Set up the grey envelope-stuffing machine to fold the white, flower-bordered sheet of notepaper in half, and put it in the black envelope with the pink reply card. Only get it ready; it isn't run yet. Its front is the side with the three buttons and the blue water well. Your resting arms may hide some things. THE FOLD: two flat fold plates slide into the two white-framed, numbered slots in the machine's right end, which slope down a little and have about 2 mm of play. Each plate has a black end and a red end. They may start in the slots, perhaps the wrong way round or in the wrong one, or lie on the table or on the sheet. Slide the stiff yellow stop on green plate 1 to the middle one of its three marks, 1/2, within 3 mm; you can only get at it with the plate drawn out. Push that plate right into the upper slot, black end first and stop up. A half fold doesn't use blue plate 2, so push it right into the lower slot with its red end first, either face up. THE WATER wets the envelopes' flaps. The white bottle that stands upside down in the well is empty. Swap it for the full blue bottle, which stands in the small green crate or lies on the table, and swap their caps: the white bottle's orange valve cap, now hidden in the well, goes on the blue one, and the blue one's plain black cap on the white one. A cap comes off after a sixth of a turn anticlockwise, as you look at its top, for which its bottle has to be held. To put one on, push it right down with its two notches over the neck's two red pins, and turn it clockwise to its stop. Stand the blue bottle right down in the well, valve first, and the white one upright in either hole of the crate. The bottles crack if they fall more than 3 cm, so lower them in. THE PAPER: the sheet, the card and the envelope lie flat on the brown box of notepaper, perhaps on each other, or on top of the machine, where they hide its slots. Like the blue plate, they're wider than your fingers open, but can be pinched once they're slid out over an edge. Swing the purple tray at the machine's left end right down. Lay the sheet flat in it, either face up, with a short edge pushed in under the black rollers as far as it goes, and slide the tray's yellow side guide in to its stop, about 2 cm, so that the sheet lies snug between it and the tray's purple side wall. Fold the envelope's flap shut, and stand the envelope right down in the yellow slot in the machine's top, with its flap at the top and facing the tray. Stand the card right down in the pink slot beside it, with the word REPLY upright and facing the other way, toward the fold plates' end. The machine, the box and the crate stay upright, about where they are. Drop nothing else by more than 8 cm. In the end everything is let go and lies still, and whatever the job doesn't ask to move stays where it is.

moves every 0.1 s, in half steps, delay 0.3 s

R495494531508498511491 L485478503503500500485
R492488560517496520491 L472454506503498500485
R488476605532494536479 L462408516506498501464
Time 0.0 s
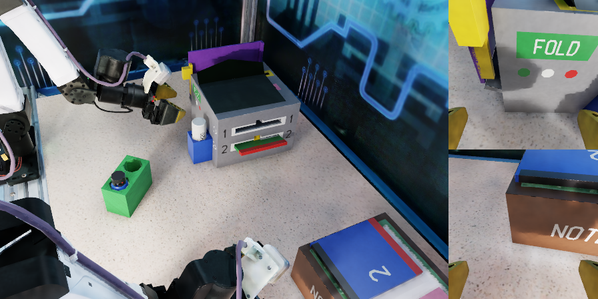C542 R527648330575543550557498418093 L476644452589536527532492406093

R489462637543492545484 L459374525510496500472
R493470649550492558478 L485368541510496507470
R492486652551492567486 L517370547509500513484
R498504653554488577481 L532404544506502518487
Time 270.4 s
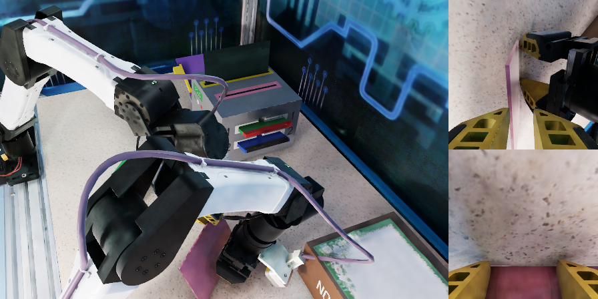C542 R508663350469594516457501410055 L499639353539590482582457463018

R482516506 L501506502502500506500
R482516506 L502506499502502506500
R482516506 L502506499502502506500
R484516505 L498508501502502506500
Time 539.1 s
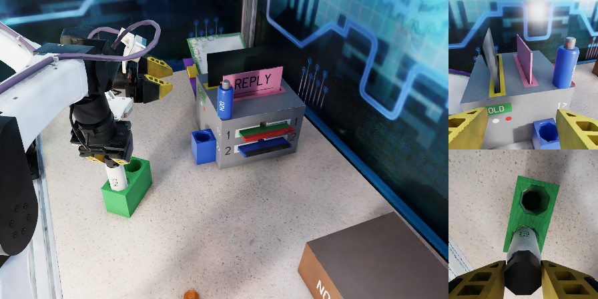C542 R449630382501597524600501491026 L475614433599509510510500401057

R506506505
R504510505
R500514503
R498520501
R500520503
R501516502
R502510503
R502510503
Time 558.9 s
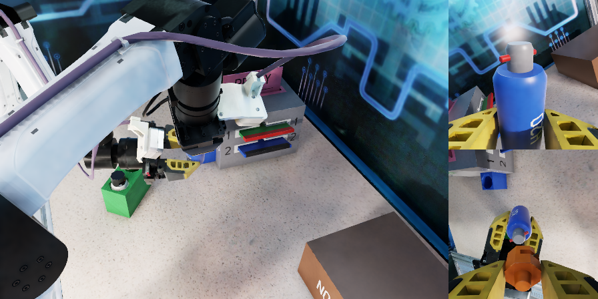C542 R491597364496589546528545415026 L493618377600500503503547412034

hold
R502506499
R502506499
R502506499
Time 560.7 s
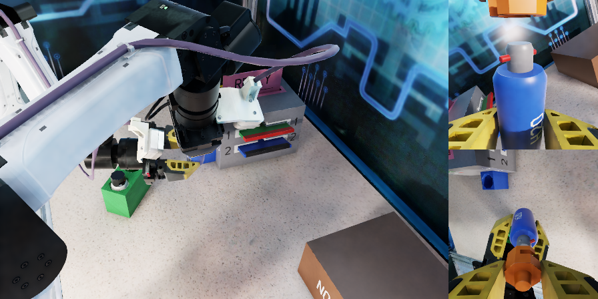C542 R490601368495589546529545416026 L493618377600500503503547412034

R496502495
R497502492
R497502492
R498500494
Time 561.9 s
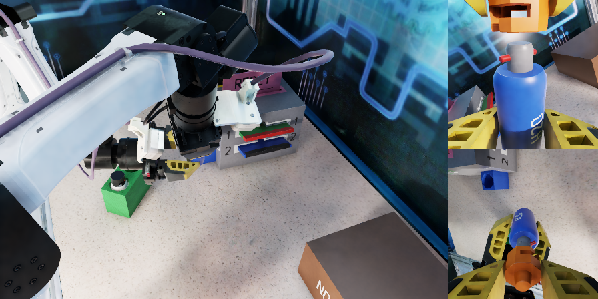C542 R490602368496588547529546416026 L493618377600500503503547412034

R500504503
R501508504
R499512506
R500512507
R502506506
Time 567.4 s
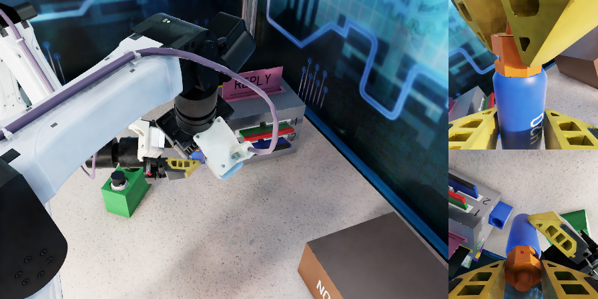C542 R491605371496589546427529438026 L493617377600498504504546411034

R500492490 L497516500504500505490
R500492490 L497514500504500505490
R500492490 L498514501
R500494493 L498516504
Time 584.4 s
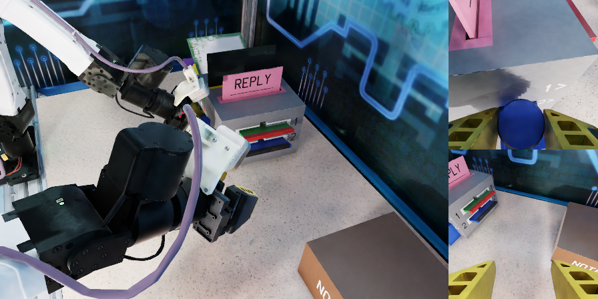C542 R508600342563542565572500430045 L494638423582557512516499401034

L497514502
L496512501
L496514501
L496512501
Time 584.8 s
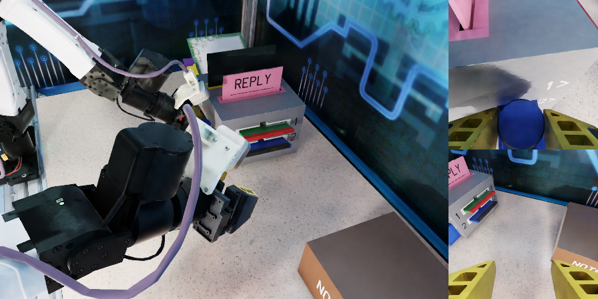C542 R508600342563542565572500430045 L494640423582556512516499401034

L496512501
L496512501
L496512501
L496512501
L496512501
L496512501
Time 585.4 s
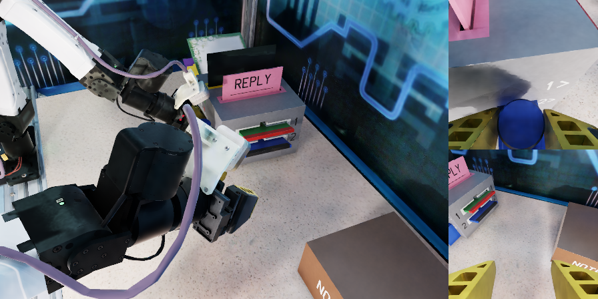C542 R508600342563542565572500430045 L494640423582556512516499401034

L496512501
L496512501
L496512501
L496512501501500502518
L496512501501500502519
L496510501500500503517
L502490499
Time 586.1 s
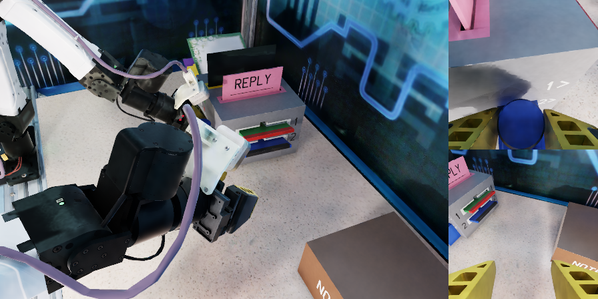C542 R508600342563542565572500430045 L494640423582555512516499401034

L506474498501500494500
L506474498
L506476498
L506476498
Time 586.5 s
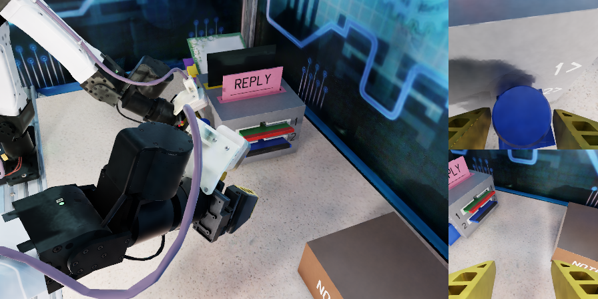C542 R508600342563542565572500430045 L493645424580559513516500401051

L491462494500500493500
L477450492500500493500
L459440491
L444450491
L435474488498500507500
L432492488498498511500
L430502506501494504500
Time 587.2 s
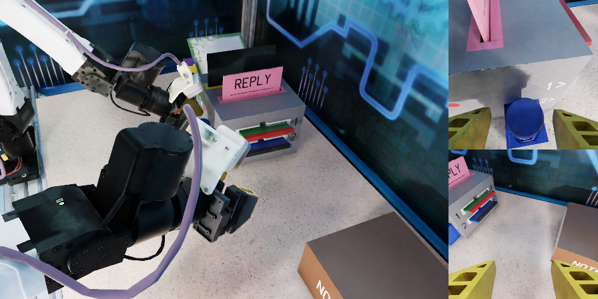C542 R508600342563542565572500430045 L491632424585551513516499401051

L432502522502490493500
L428496543505486479500
L429476555508482467500
L432456562511480455500
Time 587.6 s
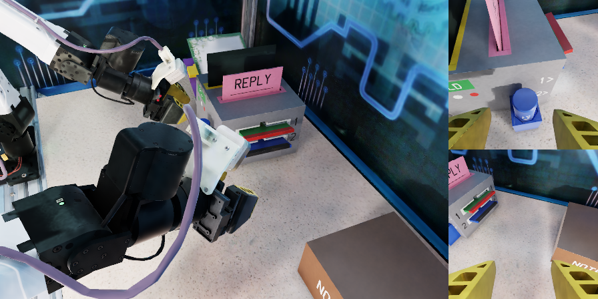C542 R508600342563542565572500430045 L481626423586549514516500401051

L433440561513478446500
L439444552514480448500
L443450547513482451500
L466460532510488466500
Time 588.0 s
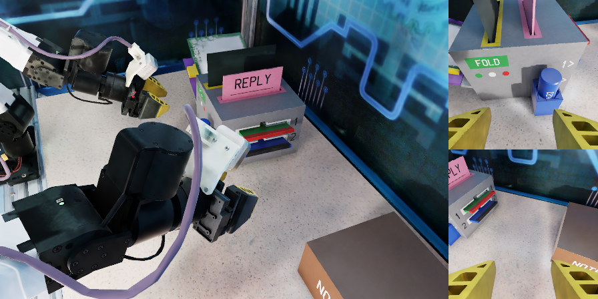C542 R508600342563542565572500430045 L468624432591535523525500403051

L484472519506494478500
L499480506503498488500
L500492503501498492500
L498496501501498494500
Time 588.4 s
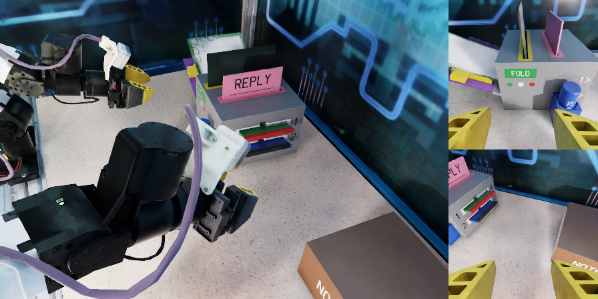C542 R508600342563542565572500430045 L462619437593517531532500405051

hold
hold
L498504501
hold
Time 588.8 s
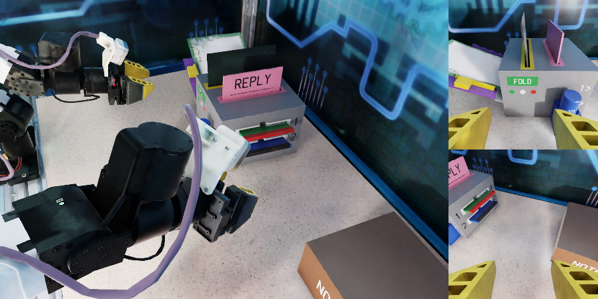C542 R508600342563542565572500430045 L462617438594515532533500405051

hold
L502504499
L502504499
L500506500
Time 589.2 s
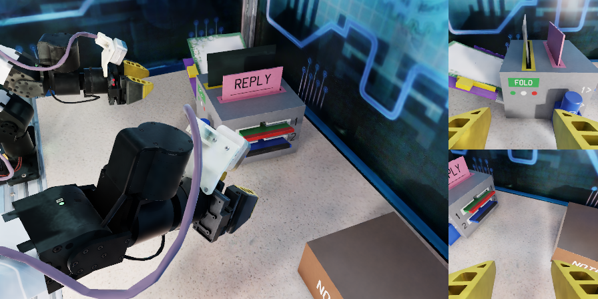C542 R508600342563542565572500430045 L461617438594513532533499406051

L500506500
L500506500
L502504499
hold
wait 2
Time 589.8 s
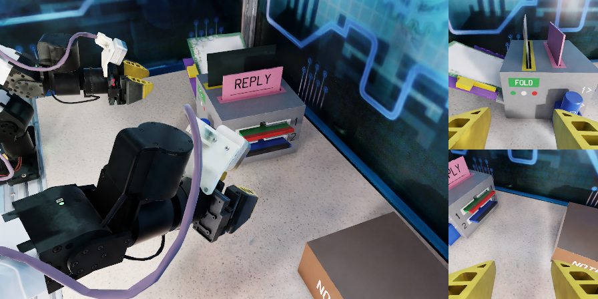C542 R508600342563542565572500430045 L461617438594514533533499406051

hold
hold
hold
hold
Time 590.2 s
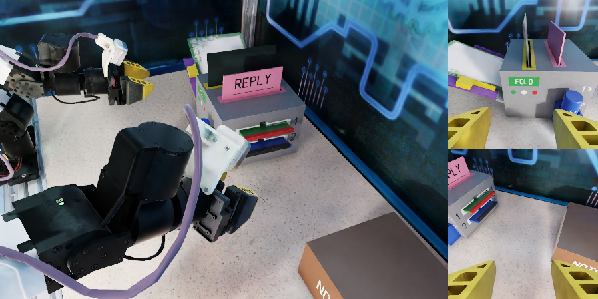C542 R508600342563542565572500430045 L462618438593514533533500406051

hold
hold
hold
hold
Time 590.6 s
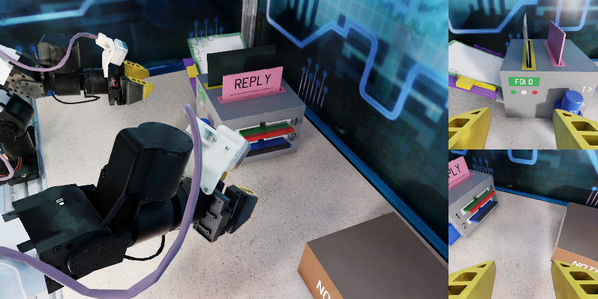C542 R508600342563542565572500430045 L462618438593514533533500406051

done
